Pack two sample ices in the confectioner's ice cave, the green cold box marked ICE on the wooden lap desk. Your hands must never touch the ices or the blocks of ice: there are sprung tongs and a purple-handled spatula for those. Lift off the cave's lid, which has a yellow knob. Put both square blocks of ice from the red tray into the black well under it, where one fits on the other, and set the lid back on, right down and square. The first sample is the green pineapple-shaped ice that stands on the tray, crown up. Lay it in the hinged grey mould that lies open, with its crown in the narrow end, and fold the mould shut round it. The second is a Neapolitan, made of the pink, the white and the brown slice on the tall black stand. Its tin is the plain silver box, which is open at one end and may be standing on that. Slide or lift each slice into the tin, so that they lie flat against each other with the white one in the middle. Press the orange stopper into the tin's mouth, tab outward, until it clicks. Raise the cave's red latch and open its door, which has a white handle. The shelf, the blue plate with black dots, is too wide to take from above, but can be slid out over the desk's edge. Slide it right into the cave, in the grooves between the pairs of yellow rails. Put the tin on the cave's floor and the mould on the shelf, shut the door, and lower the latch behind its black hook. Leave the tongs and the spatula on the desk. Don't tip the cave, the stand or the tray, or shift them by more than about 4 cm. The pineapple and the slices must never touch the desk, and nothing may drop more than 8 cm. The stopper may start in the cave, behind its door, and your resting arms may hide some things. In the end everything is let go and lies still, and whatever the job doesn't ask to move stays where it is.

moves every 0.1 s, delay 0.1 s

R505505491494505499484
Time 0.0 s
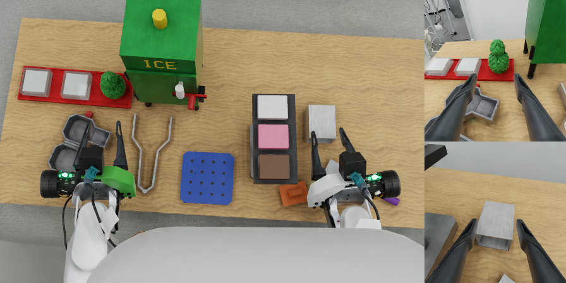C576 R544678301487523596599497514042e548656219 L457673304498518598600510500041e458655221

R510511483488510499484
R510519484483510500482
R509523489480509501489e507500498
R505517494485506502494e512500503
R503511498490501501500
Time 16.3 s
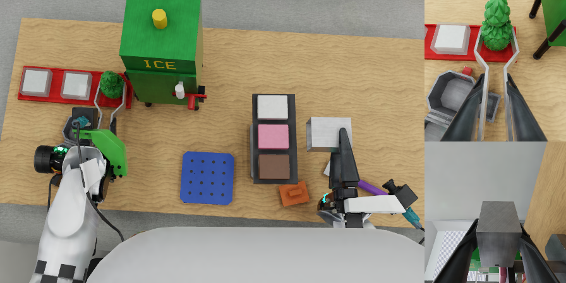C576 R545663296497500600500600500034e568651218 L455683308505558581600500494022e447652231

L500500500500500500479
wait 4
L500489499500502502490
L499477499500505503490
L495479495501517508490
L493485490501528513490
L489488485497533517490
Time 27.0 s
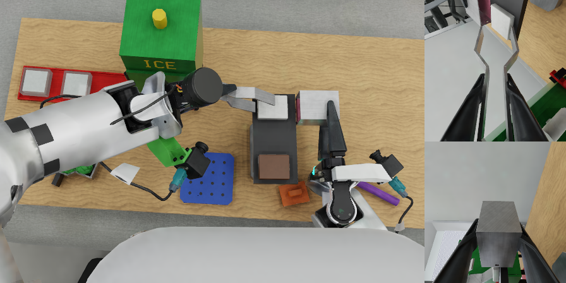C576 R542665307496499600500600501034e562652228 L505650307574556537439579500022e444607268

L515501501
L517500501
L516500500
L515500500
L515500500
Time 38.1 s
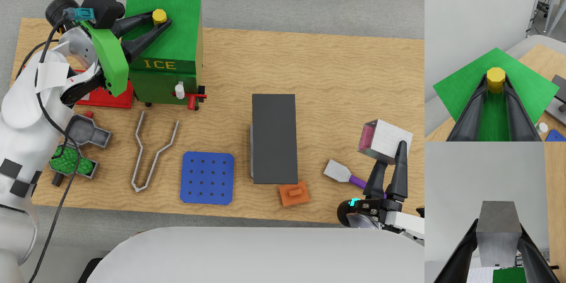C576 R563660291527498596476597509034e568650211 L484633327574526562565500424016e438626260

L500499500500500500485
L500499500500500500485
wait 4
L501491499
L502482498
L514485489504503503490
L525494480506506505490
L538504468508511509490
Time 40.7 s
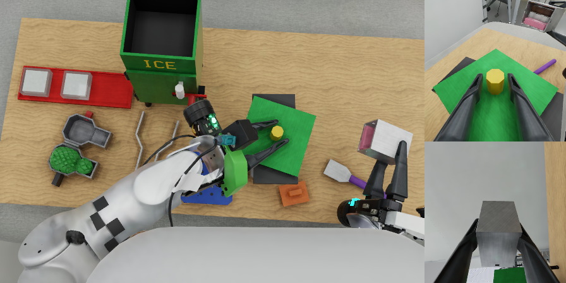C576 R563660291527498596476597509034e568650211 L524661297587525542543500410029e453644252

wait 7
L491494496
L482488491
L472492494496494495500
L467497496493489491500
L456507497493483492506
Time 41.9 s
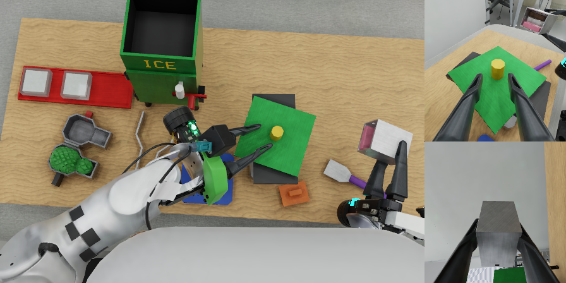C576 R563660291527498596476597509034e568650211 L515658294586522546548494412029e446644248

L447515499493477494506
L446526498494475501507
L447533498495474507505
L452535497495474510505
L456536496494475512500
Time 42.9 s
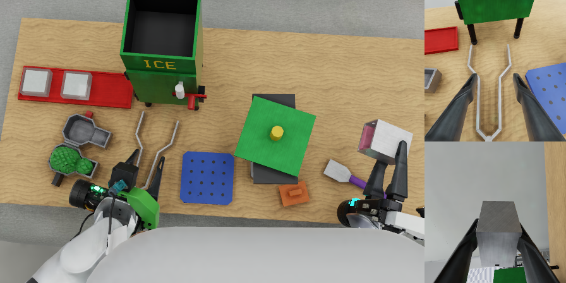C576 R563660291527498596476597509034e568650211 L473681293527540588596499471040e435647227

L498502500
hold
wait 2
L499506502
L500512504
L501513505
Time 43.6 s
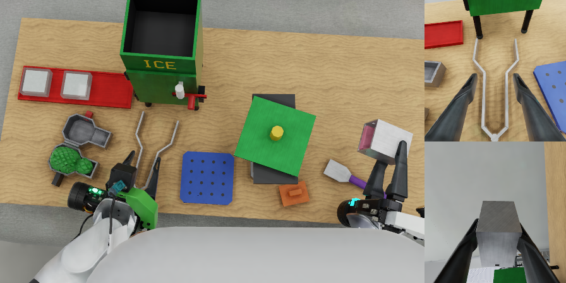C576 R563660291527498596476597509034e568650211 L472684293525541588596500473040e437648227

L501513505
L500512504
L501510504
L501505503500500500488
L500501501500500499488
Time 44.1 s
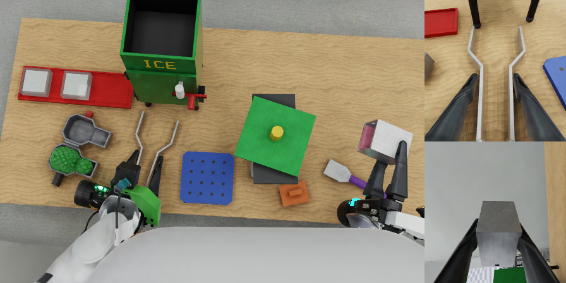C576 R563660291527498596476597509034e568650211 L472690295525541588596500473038e441650229

L500500501500500499492
hold
hold
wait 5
L498489500
L497479501499500501500
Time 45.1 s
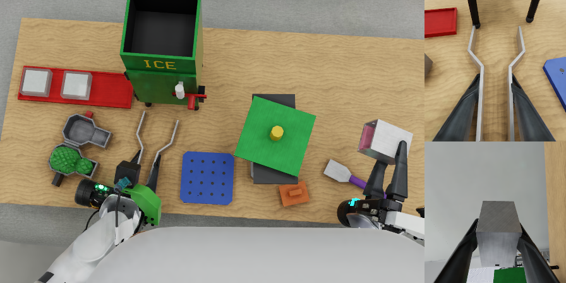C576 R563660291527498596476597509034e568650211 L472689295525541588596499473029e440649229

L487481503494501504500
L478487505490502505500
L462485511486499508500
L450483514482497511500
L444480519481494507500
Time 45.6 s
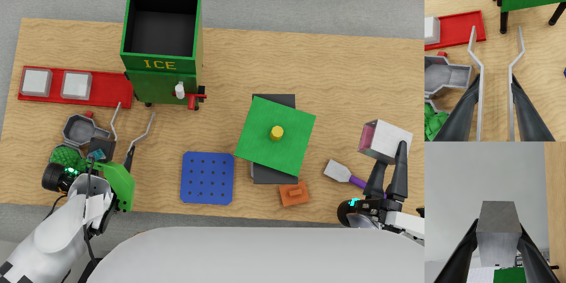C576 R563660291527498596476597509034e568650211 L460682298519560578596504473029e430642232

L443480522480490502500
L443481521481489501500
L444482519482490501500
L453485515486493501500
L462486512490495500500
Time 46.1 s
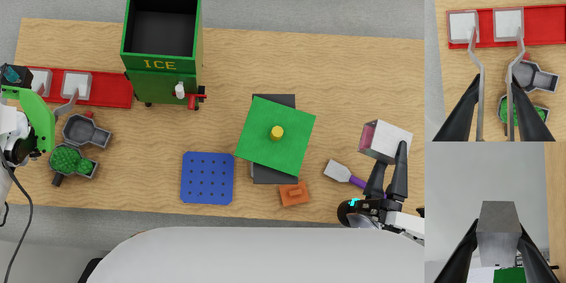C576 R563660291527498596476597509034e568650211 L431674308505585552599501487029e425631242

L476491507493497499500
L485493505497497499500
L493498502
L498499501
hold
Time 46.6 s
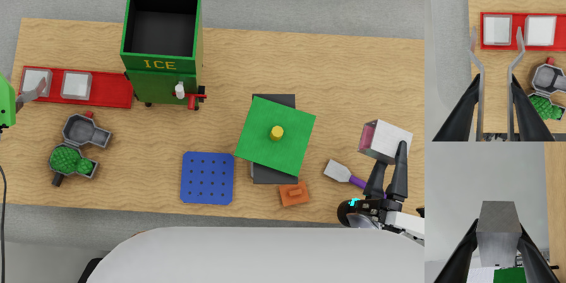C576 R563660291527498596476597509034e568650211 L421670312504590544600500493029e427627249

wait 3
L500507502
L501513505
L502514505
L501513505
L500511504
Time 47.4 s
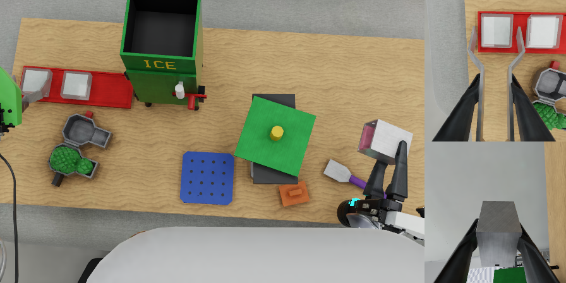C576 R563660291527498596476597509034e568650211 L421675313504590544600500492029e430628252

L501509504
L500505502500501500470
L501501501500501500470
L500500501500500500476
L500500501500500500476
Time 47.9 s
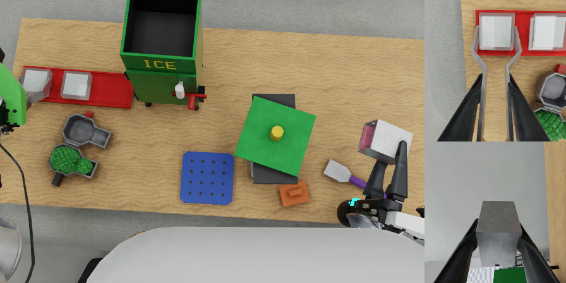C576 R563660291527498596476597509034e568650211 L422678314504590544600499492024e434628255

L500500500501500500476
hold
hold
hold
hold
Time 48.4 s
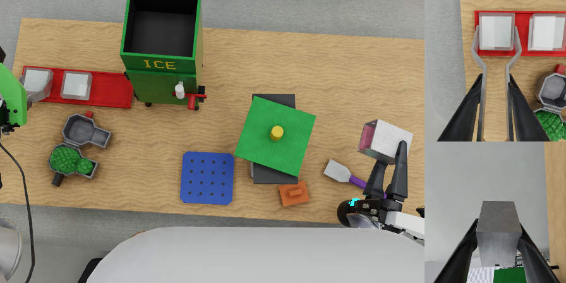C576 R563660291527498596476597509034e568650211 L422678314504590544600499492024e433628255

L500488501
L501477501
L507468503498502501490
L515463505497504502490
L525454510500506501490
L531450510501506500490
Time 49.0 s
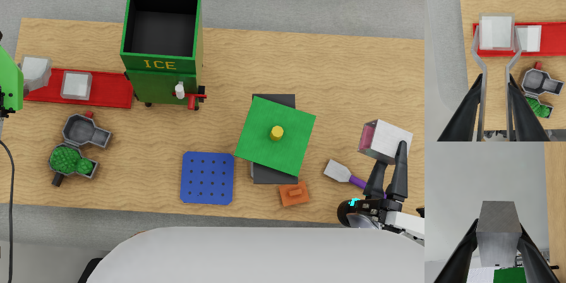C576 R563660291527498596476597509034e568650211 L427664316505591541599500488024e429625253

L534448510503505499490
L535448509505505498490
L537449507506505496490
L538450506506505495490
L540453505506505494490
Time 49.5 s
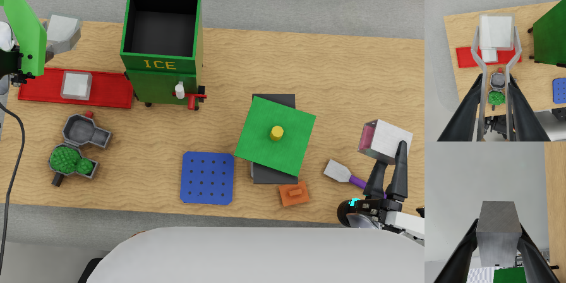C576 R563660291527498596476597509034e568650211 L445638319512588545598497480024e430617257

L542455503506506494490
L545468500502509497490e512479513
L547479498498510501490e516478514
L540490497497509506490
L536496496496509507490
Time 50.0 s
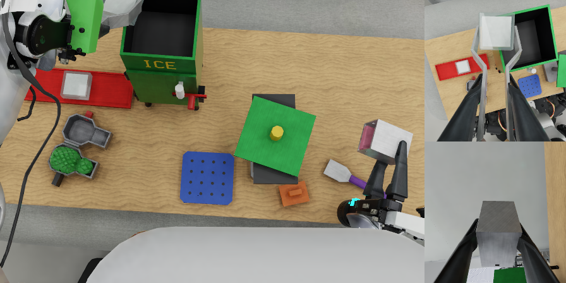C576 R563660291527498596476597509034e568650211 L468621318523586545594493466024e437609264

L525500496497506506490
L516499497498504505490
L508500499499502503490
L502499500
hold
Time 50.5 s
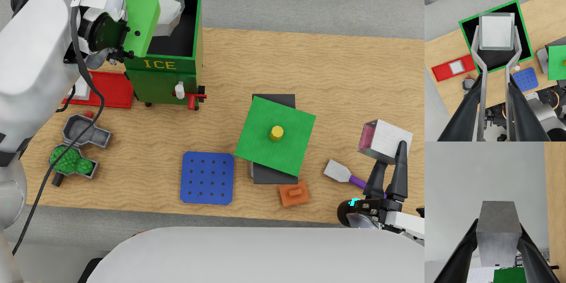C576 R563660291527498596476597509034e568650211 L477621317519590540591499459024e443605267

hold
L500511501499500501490
L501522502
L501526501498501501490
L501524501497501501490
L501519501e498499499
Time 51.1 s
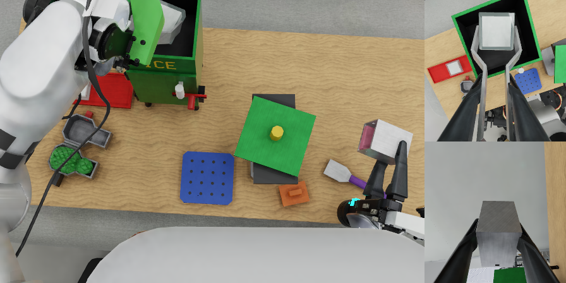C576 R563660291527498596476597509034e568650211 L477629317518591538591499458024e443608267

L500516500e497496499
L498506501
hold
hold
hold
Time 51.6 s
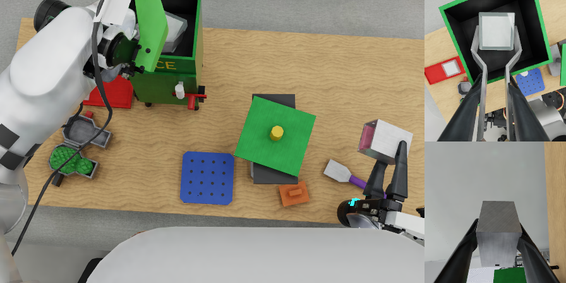C576 R563660291527498596476597509034e568650211 L478634318518591537591499458024e442608267

L500500500500500500509
hold
hold
hold
hold
hold
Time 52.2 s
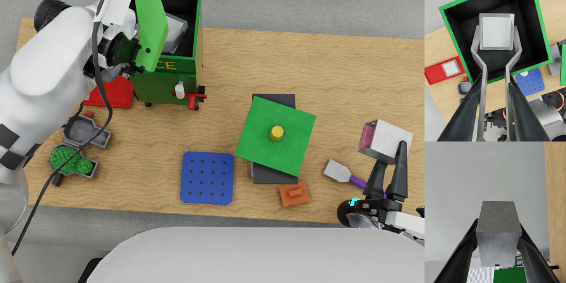C576 R563660291527498596476597509034e568650211 L478634318518591537591499458025e442608267

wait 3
L500493500
L500487500
L500479500
L500473500
L496477495506500500500e489483494
L492485490512500500500e477487487
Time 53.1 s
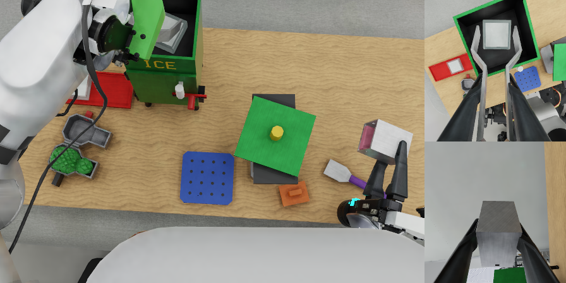C576 R563660291527498596476597509034e568650211 L477625317518591538591500458025e441604266

L482495476512497497500
L478501464512496492500
L478515464505496492500
L481526467497497492500
L490541474499499493500
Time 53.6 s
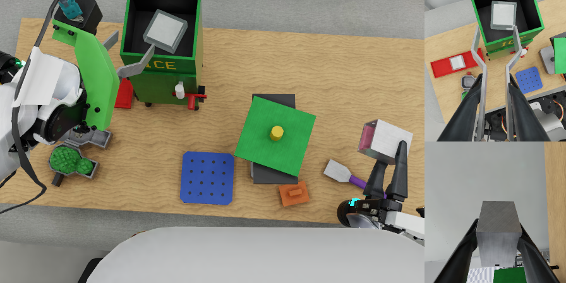C576 R563660291527498596476597509034e568650211 L468626303525581553593496463025e424605253

L497552479503501494500
L502561482506500493500
L505563486509497492500
L507564488511495492500
L508565490513493492500
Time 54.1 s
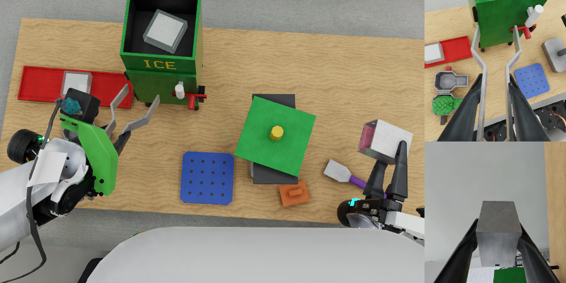C576 R563660291527498596476597509034e568650211 L468653295535568565592488464025e419617242

L508562492514491495500e519550488
L508558494514491499500e526551486
L507547500514494503500
L507536505513497506500
L505526505508499505500
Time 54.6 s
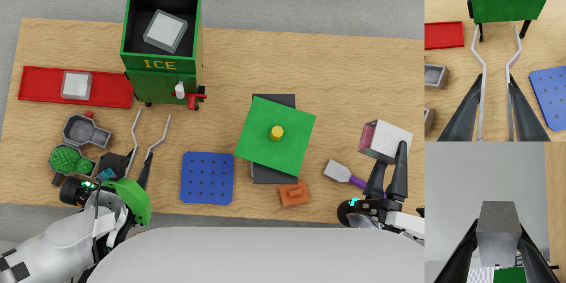C576 R563660291527498596476597509034e568650211 L471681294527544585596494473025e429639238

L503521502504500503500
L501517501
L501515499
L500508499
L500503499e503504495
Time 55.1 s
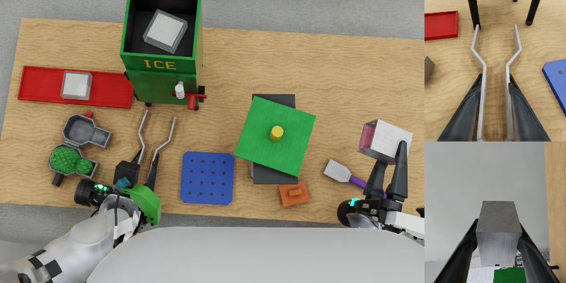C576 R563660291527498596476597509034e568650211 L472690295525540588596499473025e436645238

Le502503495
L500502499
hold
hold
L500501499499499500514
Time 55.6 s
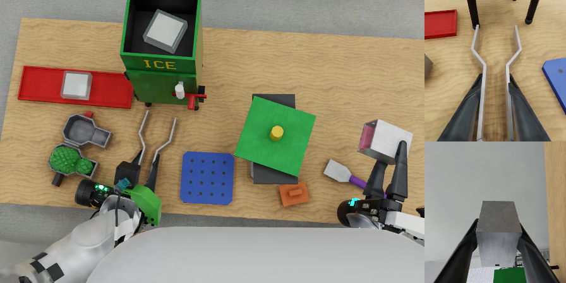C576 R563660291527498596476597509034e568650211 L473690295525539588596500473025e437646237

L500501499499499500511
hold
hold
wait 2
L500500500500500500492
L500500500500500500492
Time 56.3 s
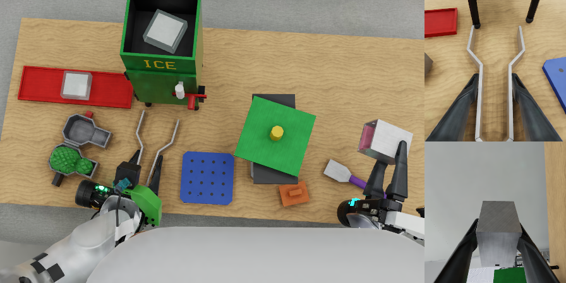C576 R563660291527498596476597509034e568650211 L473690295525540588596499473034e437646237

L500500500500500500495
hold
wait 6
L499490501
L497480501499500500500
L488481504495500502500
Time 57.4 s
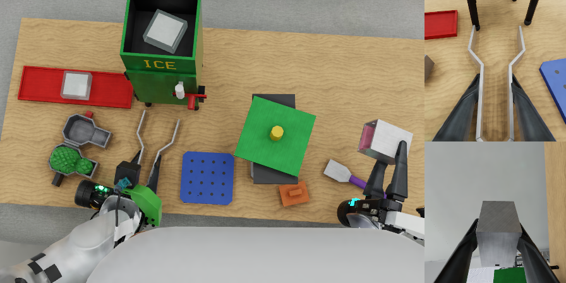C576 R563660291527498596476597509034e568650211 L473688295525541588596499473030e435644237

L480487507491499504500
L464485510486497507500
L452482512481496509500
L450478519479494507500e482473507
L453476524477492504500e491478511
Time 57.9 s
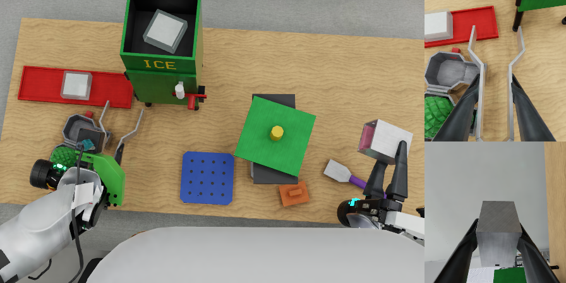C576 R563660291527498596476597509034e568650211 L456680299515566573597503478030e425633240

L460479523481491501500
L468481521487491499500
L478487514491493499500
L486489510495495500500
L494495505
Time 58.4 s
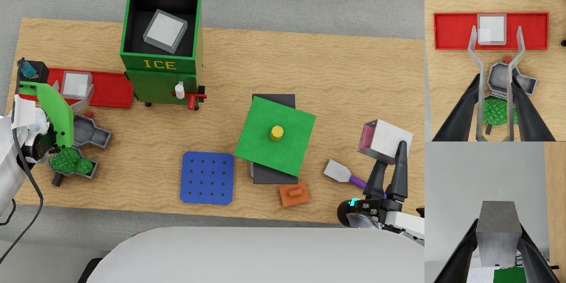C576 R563660291527498596476597509034e568650211 L440672308505585552600500491030e424626246

L498497503
hold
hold
L499505502
L499512504
L501515504
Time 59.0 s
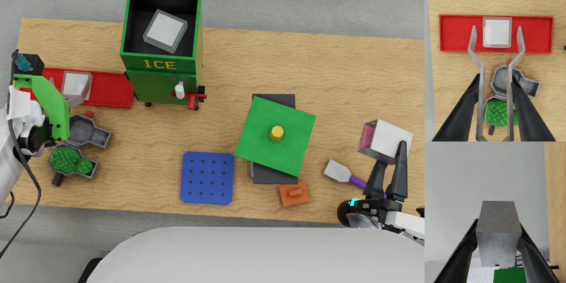C576 R563660291527498596476597509034e568650211 L439673310504586552600499492030e425626247

L501514503
L500511503
L500510502
L500506501501500500470
L500502500501500500470
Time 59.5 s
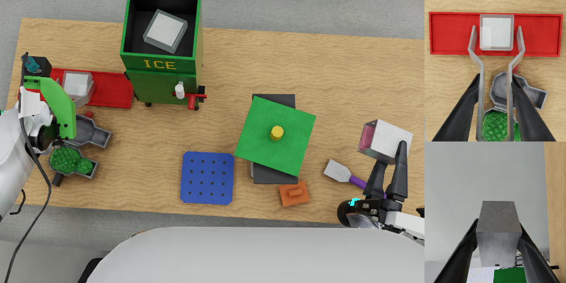C576 R563660291527498596476597509034e568650211 L439678312505585552600499492027e428629249

L499501500500500500476
L499501500500500500476
L499501500500500500476
L500500499
hold
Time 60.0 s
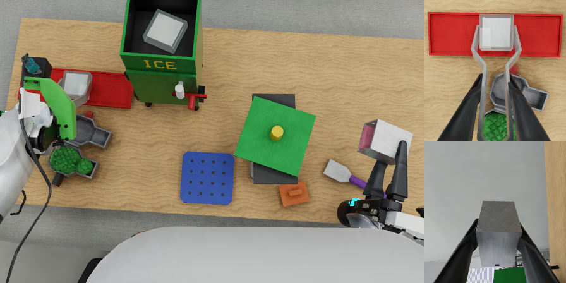C576 R563660291527498596476597509034e568650211 L439679312505585552600499492025e428629249

hold
hold
hold
L500488500
L500477501
L504459505502503499490
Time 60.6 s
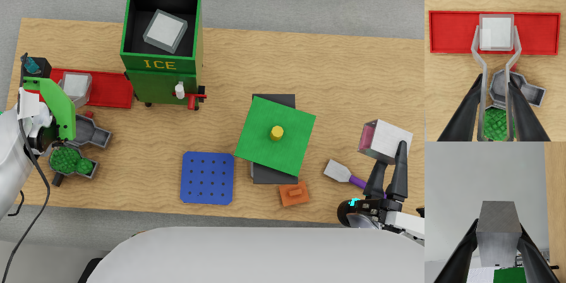C576 R563660291527498596476597509034e568650211 L439676311505586551600499492025e427627248

L509448505502506498490
L513440507504507499490
L517438508505507500490
L519436509506506502490
L521436509507504503490
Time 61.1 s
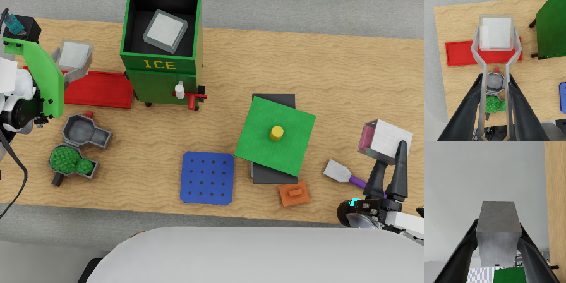C576 R563660291527498596476597509034e568650211 L446649313511584553598498482025e423617250

L525441508506503503490
L529447508505503503490
L537461507502506501490
L543474505498509499490
L543487502495511499490
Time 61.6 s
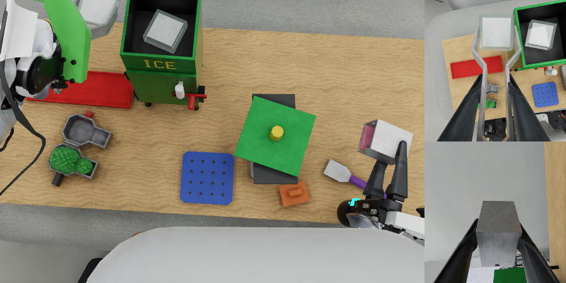C576 R563660291527498596476597509034e568650211 L461624316513581557597502474025e429608258

L540495500495512499490
L529499500496509499490
L519500500497506500490
L508500500499503500490e503491502
L502499500e499492500
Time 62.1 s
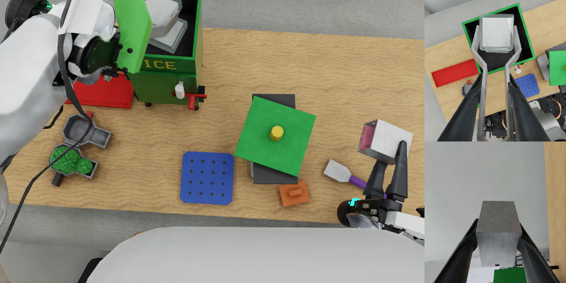C576 R563660291527498596476597509034e568650211 L477622316523585547591498459025e438606265

L498497501
hold
hold
hold
hold
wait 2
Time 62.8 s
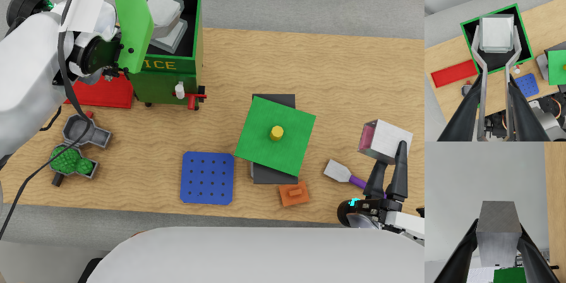C576 R563660291527498596476597509034e568650211 L477622316523585547591499459025e438605265

hold
L501509501
L501518501
L501521500
L500518500
L499515500
L499513499e498499499
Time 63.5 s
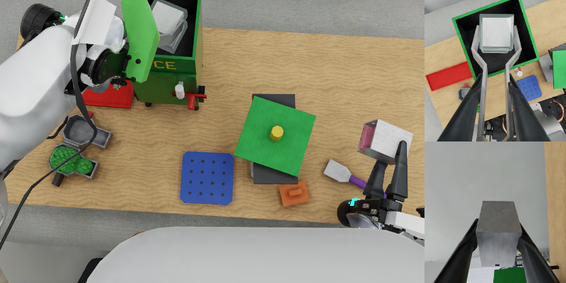C576 R563660291527498596476597509034e568650211 L477629316523585548591499459025e437608264

L500507499e498497499
hold
hold
hold
L499500500500500500509
L499500500
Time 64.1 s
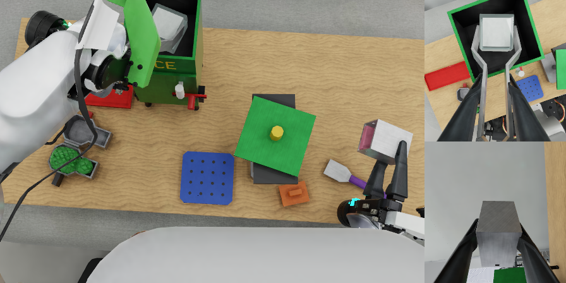C576 R563660291527498596476597509034e568650211 L477631316523585548591499459025e437608264

L500500500
hold
hold
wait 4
L500494500
L500487500
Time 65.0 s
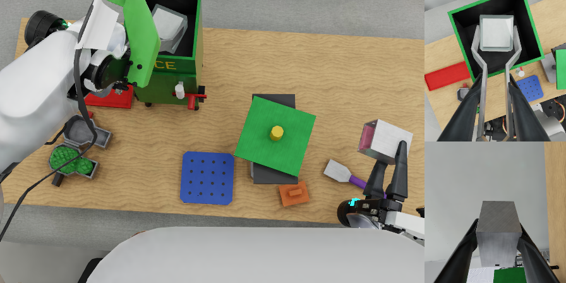C576 R563660291527498596476597509034e568650211 L477631316523585548591499459025e436607264

L498484499501499499500
L496484497503498499500
L487490484507495495500
L478496471511493492500
L475509465507495493500
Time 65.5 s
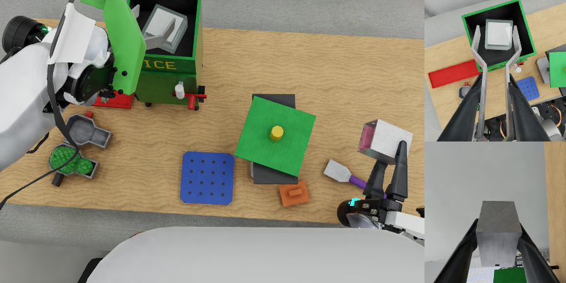C576 R563660291527498596476597509034e568650211 L474624311525580555593497463025e431606260

L478517465502498494500
L485533470501499495500
L491547475502500495500
L498559480504500495500
L503565484507499494500
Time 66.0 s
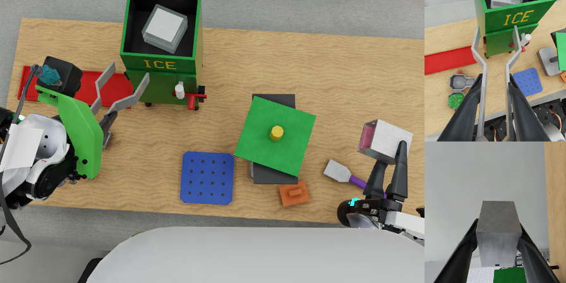C576 R563660291527498596476597509034e568650211 L466638297532570563593490465025e418613243

L507567487509496494500
L508567490510493494500
L510564492511493496500
L510562494511493498500
L509549500511495503500e529541491
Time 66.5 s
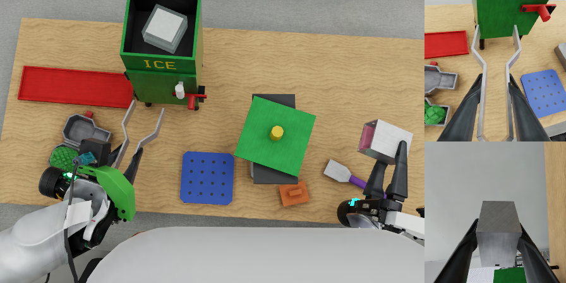C576 R563660291527498596476597509034e568650211 L469671293531551580595488471025e423631238

L508539504511497507500e530534494
L505528505508498505500
L503522502504500503500
L501517501
L500516499
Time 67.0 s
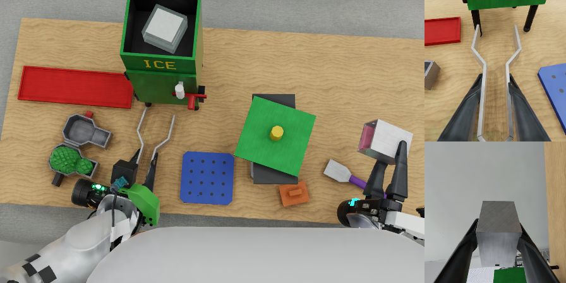C576 R563660291527498596476597509034e568650211 L472687295525540588596499473025e435644236

L500509499
L500503498
hold
hold
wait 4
L500501500500500500516
